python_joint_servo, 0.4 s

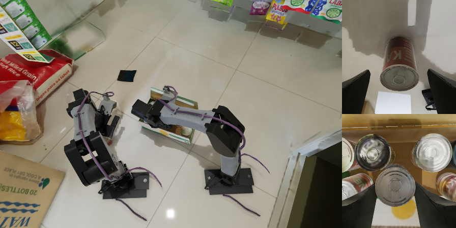R joints 59 106 81 -56 41 80, 263 42 97, 63 -24 -74, -40 -92 -4, 53. L joints 26 79 55 -58 7 47, 204 332 82, 17 -6 -98, -37 -93 -1, 83. Camera -158 19 900, 48 0 -88, -3 -100 -2
right.servo_j([1.029, 1.844, 1.409, -0.978, 0.720, 1.399])
right.gripper.move(0.053)
left.servo_j([0.446, 1.388, 0.964, -1.014, 0.124, 0.818])
left.gripper.move(0.083)

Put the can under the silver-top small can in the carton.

right.servo_j([0.979, 1.842, 1.362, -0.928, 0.704, 1.316])
right.gripper.move(0.039)
left.servo_j([0.446, 1.397, 0.960, -1.022, 0.118, 0.820])
